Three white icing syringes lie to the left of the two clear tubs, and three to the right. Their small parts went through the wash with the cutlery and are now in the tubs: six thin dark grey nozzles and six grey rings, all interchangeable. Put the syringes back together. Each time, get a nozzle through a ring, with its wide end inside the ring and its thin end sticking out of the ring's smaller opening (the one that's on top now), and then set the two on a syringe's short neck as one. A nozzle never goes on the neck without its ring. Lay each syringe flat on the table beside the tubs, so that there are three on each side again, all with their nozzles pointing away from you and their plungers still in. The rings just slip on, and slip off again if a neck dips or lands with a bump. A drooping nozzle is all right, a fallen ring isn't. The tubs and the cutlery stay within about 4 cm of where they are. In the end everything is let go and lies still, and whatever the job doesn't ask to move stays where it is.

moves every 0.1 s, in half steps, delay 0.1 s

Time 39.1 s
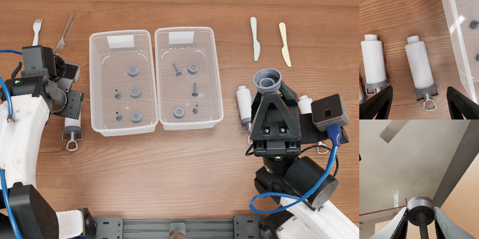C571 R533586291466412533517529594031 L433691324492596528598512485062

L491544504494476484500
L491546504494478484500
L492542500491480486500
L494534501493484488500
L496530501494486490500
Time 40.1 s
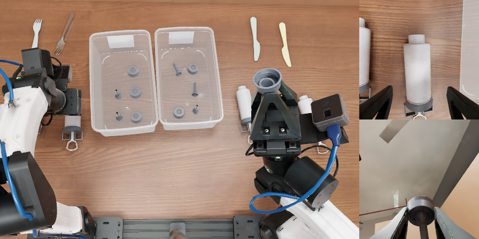C571 R533586291466412533517529594031 L431702326498597522600500505062

L497520497495494495500
L497514497497496495500
L497514497497498495500
L497514497
L497514497
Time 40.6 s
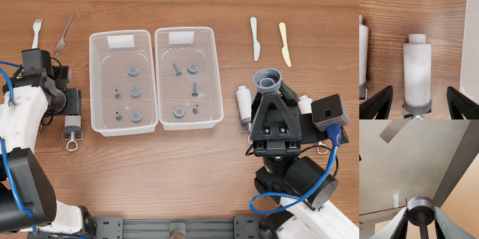C571 R533586291466412533517529594031 L431703326499598522600499508062

L497512497
L499508498
hold
hold
hold
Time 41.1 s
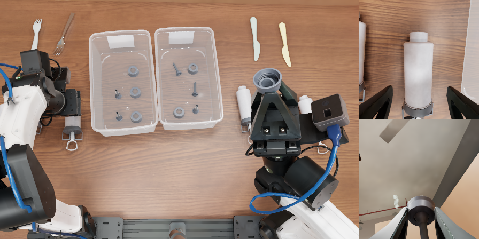C571 R533586291466412533517529594031 L430704325501598520600497509062

L500522500499500504500
L498544500498498508500
L499556498496498507500
L500558498494498507500
L499550504497498505500
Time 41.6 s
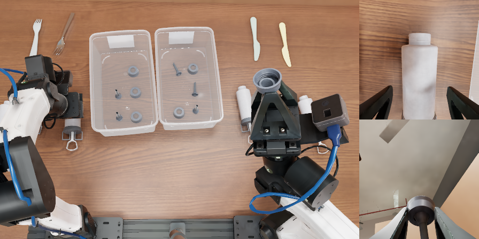C571 R533586291466412533517529594031 L430711326500598521600498509062

L501546506497500505500
L501528502
L502512499
L502500500499500506494
L501498502501500506494
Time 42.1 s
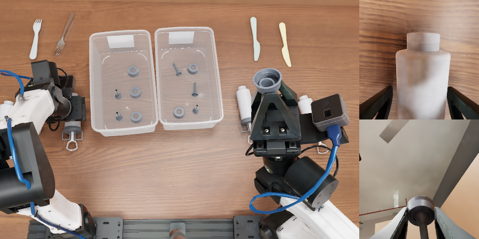C571 R533586291466412533517529594031 L430719327500598520600498510061

L501498502501500504488
L504498501499500504488
L502498500499500504488
L500498502499500504488
L498498501500500502488
